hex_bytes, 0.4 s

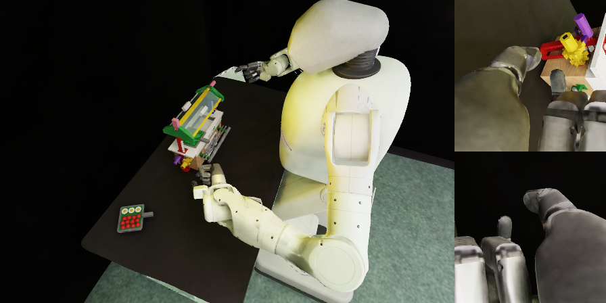R 53 680 1144, -98 5 -22, 11 -75 -65, 26, tips -32 -79 199, -28 -110 198, -15 -76 100, 4 -80 92, 22 -87 79. L -114 733 495, -83 41 37, 37 -10 92, 22, tips -32 89 193, -31 117 192, -12 79 98, 5 80 91, 24 86 80. Camera 863, 0 76 65, 100 0 0

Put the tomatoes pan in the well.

800800800800800800B3480080080080080080080080080080080080080080080080D6C28EC8EE82D7A6C0C800800800800800800800800800800800800800800800
